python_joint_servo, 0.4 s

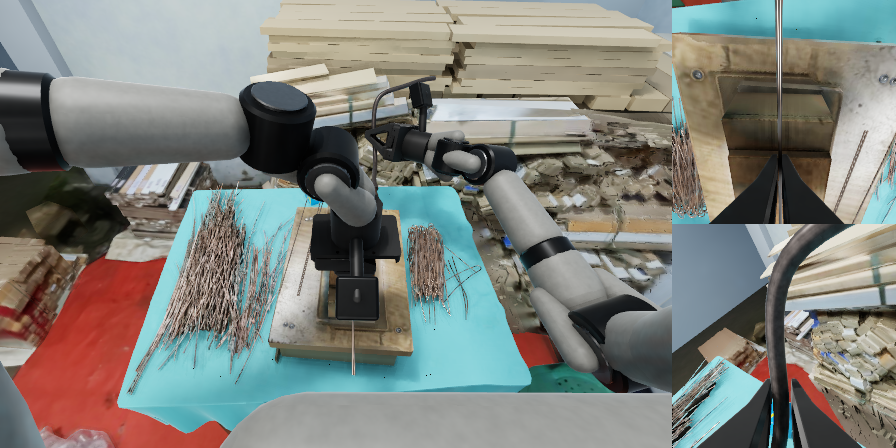R joints -18 13 -12 -95 39 33 -24, 678 -11 173, 64 75 -16, 65 -65 -40, 12. L joints -75 54 -78 -129 -24 -23 -75, 331 39 157, 1 0 -100, 2 100 0, 3. Torso joints 708. Base. Camera 64 60 530, 70 0 -71, 0 -100 0
right.servo_j([-0.318, 0.229, -0.215, -1.657, 0.681, 0.580, -0.413])
right.gripper.move(0.012)
left.servo_j([-1.309, 0.939, -1.361, -2.249, -0.412, -0.398, -1.311])
left.gripper.move(0.003)
torso.move(0.708)
base.move(0.000, 0.000, 0.000)

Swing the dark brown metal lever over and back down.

right.servo_j([-0.394, 0.137, -0.171, -1.442, 0.795, 0.858, -0.312])
right.gripper.move(0.007)
left.gripper.move(0.000)
